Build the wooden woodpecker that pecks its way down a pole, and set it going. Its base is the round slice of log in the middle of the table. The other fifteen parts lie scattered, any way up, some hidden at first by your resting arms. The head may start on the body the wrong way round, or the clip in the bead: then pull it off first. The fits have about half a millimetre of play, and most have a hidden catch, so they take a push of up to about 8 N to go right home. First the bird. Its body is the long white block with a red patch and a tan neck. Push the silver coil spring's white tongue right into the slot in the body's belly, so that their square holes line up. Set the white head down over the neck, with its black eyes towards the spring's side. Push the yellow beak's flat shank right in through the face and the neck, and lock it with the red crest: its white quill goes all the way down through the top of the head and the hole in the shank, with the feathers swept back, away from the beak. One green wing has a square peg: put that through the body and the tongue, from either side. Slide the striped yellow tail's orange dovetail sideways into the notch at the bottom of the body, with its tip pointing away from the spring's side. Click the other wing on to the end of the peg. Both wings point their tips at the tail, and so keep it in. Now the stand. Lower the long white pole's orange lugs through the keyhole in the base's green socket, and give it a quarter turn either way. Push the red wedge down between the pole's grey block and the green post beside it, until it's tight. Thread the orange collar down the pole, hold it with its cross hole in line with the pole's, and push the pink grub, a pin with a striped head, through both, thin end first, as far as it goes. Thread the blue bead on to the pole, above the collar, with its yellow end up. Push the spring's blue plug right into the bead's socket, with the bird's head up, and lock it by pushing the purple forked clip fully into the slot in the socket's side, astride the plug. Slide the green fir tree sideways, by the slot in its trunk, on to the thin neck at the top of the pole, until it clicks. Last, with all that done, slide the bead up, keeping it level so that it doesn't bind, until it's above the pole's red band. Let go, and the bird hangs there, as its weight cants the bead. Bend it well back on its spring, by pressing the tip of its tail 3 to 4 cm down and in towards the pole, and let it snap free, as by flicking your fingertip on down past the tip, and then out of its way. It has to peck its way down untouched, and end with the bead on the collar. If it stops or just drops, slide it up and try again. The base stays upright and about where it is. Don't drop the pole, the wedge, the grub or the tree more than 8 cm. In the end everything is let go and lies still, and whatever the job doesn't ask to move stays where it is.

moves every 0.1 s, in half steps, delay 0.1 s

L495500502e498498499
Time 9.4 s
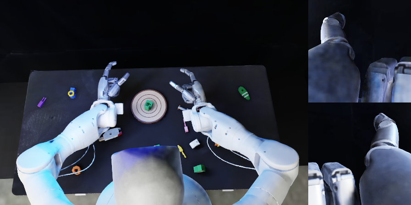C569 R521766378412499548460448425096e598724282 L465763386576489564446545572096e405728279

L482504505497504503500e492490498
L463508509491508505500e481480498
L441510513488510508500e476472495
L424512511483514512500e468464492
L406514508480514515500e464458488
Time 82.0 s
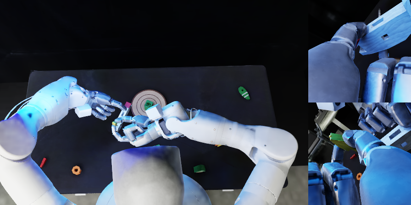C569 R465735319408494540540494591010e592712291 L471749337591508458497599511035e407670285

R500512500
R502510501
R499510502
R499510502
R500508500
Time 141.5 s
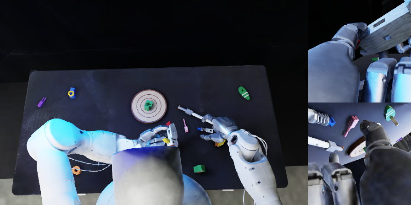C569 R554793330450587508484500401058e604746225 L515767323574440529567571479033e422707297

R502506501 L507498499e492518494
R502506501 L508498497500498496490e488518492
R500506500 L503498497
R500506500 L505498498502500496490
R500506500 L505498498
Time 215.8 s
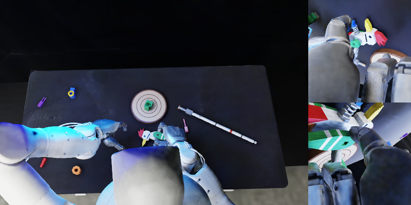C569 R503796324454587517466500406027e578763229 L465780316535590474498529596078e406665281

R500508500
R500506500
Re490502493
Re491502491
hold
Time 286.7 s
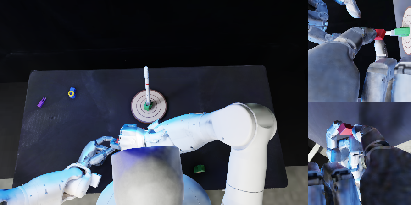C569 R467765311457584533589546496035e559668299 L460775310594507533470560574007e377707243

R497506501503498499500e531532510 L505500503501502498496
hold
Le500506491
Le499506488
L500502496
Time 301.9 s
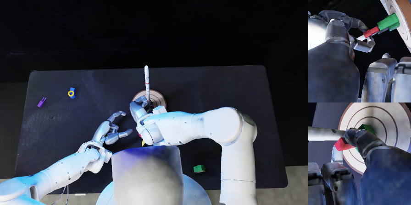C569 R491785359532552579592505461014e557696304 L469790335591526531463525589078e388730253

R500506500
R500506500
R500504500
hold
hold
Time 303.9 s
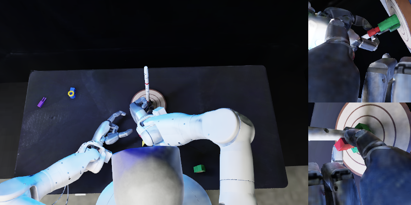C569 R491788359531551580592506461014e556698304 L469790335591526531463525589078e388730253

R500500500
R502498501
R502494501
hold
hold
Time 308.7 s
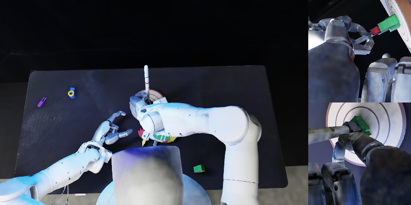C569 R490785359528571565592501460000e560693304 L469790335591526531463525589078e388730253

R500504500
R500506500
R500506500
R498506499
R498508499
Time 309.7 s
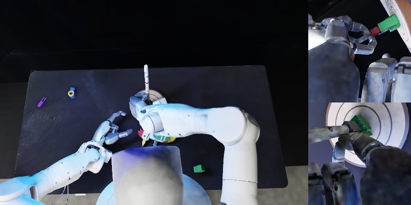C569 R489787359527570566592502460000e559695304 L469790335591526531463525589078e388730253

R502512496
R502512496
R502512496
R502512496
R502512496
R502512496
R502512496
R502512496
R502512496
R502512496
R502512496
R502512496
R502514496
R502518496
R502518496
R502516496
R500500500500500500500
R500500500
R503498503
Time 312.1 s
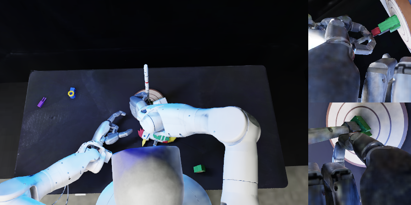C569 R489786360527570566592502460000e560694304 L469790335591526531463525589078e388730253

R500472500
R500472500
R500482500
R500494500
hold
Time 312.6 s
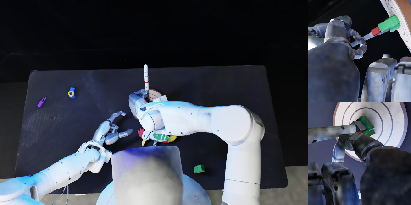C569 R489780360527570566592502460000e561690304 L469790335591526531463525589078e388730253

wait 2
R501490494498498499500
R501480489496496500500
R500474491495494502500
R501474489495494502500
R501476489494496499500
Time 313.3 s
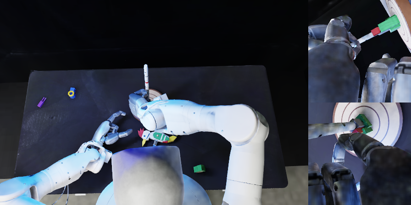C569 R489776357525572565593501463000e563686303 L469790335591526531463525589078e388730253

R508484488494494499540
R517492486491490500540
R525496485490490502540
R524496487491490500524e518474490
R524496487491490500511e513472491
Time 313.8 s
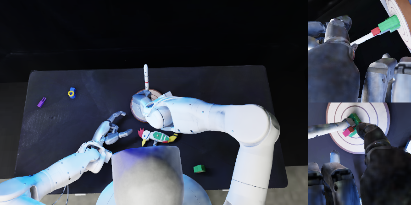C569 R493772354520577560595499470052e569682301 L469790335591526531463525589078e388730253

R513496491495494502500
R515502491496496500500
R521504488494494499500
R525502489494494499500
R525502489495494502500
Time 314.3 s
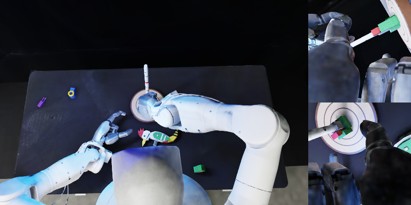C569 R498772350516581556597497476058e573677300 L469790335591526531463525589078e388730253

R524504487495494502500
R526504488494494499500e508480493
R525502489494492499500e504478491
R516500490496494500500
R518504490496496500500
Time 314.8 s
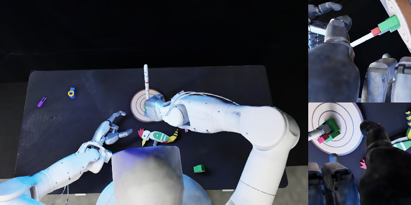C569 R505773347512584553598497482058e577674297 L469790335591526531463525589078e388730253

R523506489496494500500
R525506489496494500500
R525506489495496502500
R523506489495496502500e503484493
R523506489496494500500e498480495
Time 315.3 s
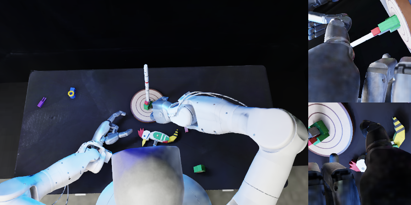C569 R511775344509587549599497487058e581674295 L469790335591526531463525589078e388730253

R523504489496494500500
R520506489496496500500
R519506491496496500500
R522508490496494500500
R525508489496494500500e500488496
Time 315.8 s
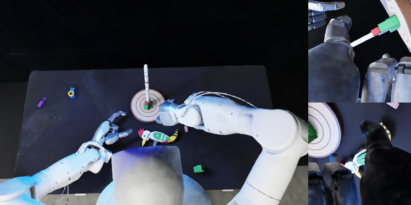C569 R517776341507589546600496492058e583671294 L469790335591526531463525589078e388730253

R523508489494494499500e495486496
R520506489495494502500
R525508489495494502500
R525508489496494500500
R519506491496496500500e494488499
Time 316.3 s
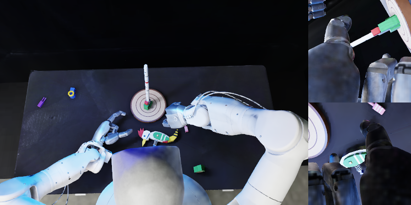C569 R523779338504591541600497497058e585670292 L469790335591526531463525589078e388730253

R519508491496496500500e488488501
R519510491496494500500
R522512490494494499500
R523512489493494501500
R523512489493494501500
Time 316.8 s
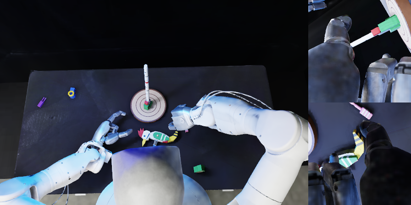C569 R529781336502593537600497503058e585669292 L469790335591526531463525589078e388730253

R523512489494494499500e492496503
R523512489496492500500e488494503
R516506494497494501500
R516510494493494501500
R517516492491492500500
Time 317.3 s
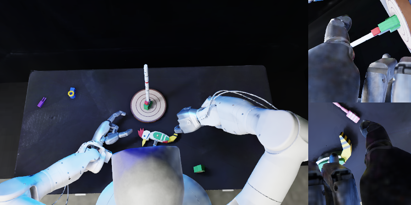C569 R534784333500595532600498509058e585670292 L469790335591526531463525589078e388730253

R515516491493492501500
R514514493493492501500
R514512493494494499500
R512512492494494499500
R510510493493494501500
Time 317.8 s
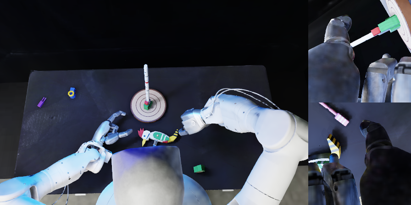C569 R538788331497597525599499515058e585673294 L469790335591526531463525589078e388730253

R506508496
R503510497
R503512499498498499500
R500510500
R501510498
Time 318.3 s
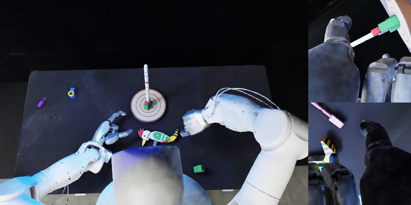C569 R540790331497597522598499518058e584675295 L469790335591526531463525589078e388730253

R500508500
R498508499499498502500
R498508499
R500508500
R500506500498498499500
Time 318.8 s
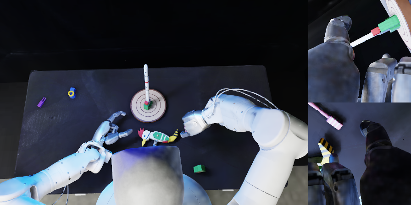C569 R540792330496598522598500519058e584677295 L469790335591526531463525589078e388730253

R500506500
R500508500
R499508497
R498508499
R500508500499498502500
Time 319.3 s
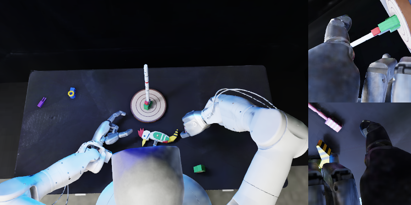C569 R540794330497598521598499520058e583679296 L469790335591526531463525589078e388730253

R500506500
hold
hold
hold
hold
R495510502500500500462
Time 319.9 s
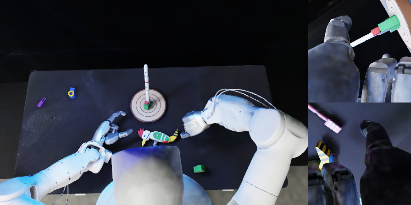C569 R540795330496598520598500520058e583680297 L469790335591526531463525589078e388730253

R491516505500500500462
R491516505500500500490
R493516506
R494514504
R494512504
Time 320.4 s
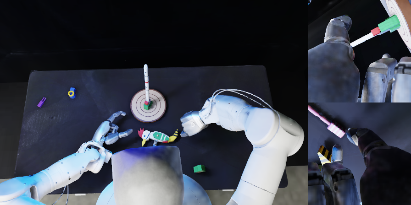C569 R538799332496598520598500521020e581683298 L469790335591526531463525589078e388730253

R494512504
R495510502
R495508502
R494508504
R495508502e504512500
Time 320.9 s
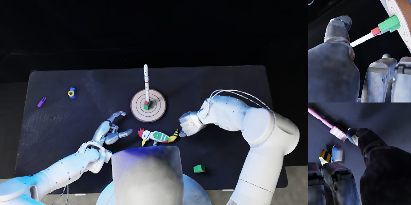C569 R537802332496598520598500521020e580686299 L469790335591526531463525589078e388730253

R497506501e507512499
R502508501
R502508501
R500506500
R499506502
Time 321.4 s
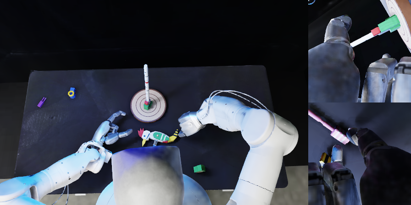C569 R537804333496598520598500521020e580688299 L469790335591526531463525589078e388730253

R499508502
R500506500
R500506500
R499506502
R497506501
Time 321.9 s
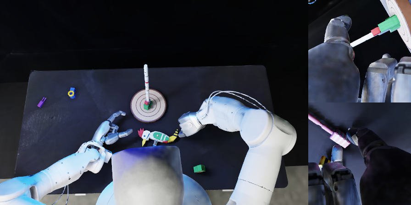C569 R537806333496598520598500521020e580690300 L469790335591526531463525589078e388730253

R498504499500498500494
R500502500500498500494
hold
R500502500
hold
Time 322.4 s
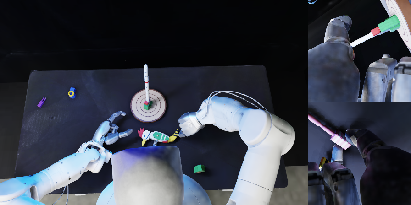C569 R537806333496598520598500521016e579690300 L469790335591526531463525589078e388730253

hold
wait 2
R500502500500500500485
R500502500500500500485
R500500500502500501493
R500500500500500500493
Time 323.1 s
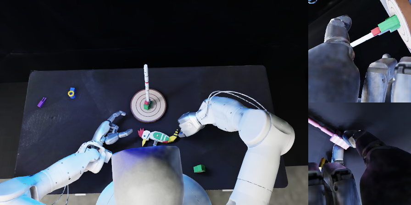C569 R536807333495598520598500522010e579691300 L469790335591526531463525589078e388730253

R502500501500502500493
hold
hold
hold
hold
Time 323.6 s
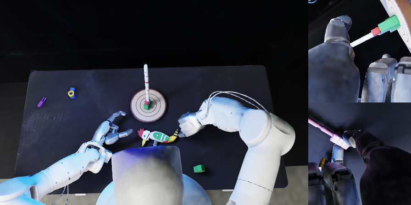C569 R537807333495598521598500521010e579690300 L469790335591526531463525589078e388730253

R500488500
R500476500
R499472502
R500472500
R500472500
R502484501
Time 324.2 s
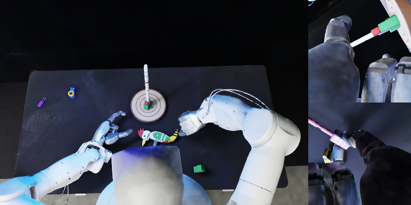C569 R536800333495598521598500521010e581686299 L469790335591526531463525589078e388730253

hold
hold
hold
hold
L497496512490502507460
L494490522482504511460
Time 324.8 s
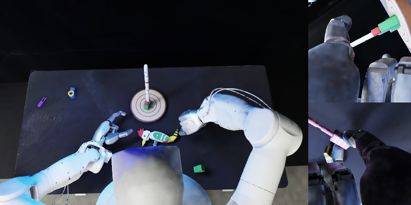C569 R537799333495598521598500521010e581684298 L469790335591527530463527589066e388729254

L492486523483504512479
L491486520484506510494
L492486523484506510500
L491484524484504510500
L494488517488502508500
